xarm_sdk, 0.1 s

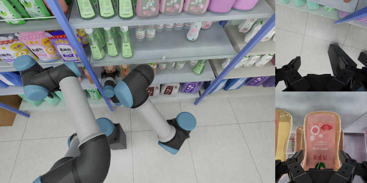R 489 233 100, 92 5 -39, -5 100 -1, 79. L 189 490 301, -2 0 -100, 25 -97 -1, 85. Camera -199 38 1029, 45 -1 -89, -7 -100 -2
right.set_servo_cartesian([489.3, 233.1, 100.1, -179.2, 67.2, -176.3])
right.set_gripper_position(794)
left.set_servo_cartesian([188.9, 490.0, 301.3, -179.6, 1.3, 14.3])
left.set_gripper_position(850)

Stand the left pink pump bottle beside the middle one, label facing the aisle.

right.set_servo_cartesian([501.3, 237.0, 92.5, -180.4, 67.8, -180.7])
right.set_gripper_position(394)
left.set_servo_cartesian([189.1, 490.1, 301.4, -179.6, 1.2, 14.4])
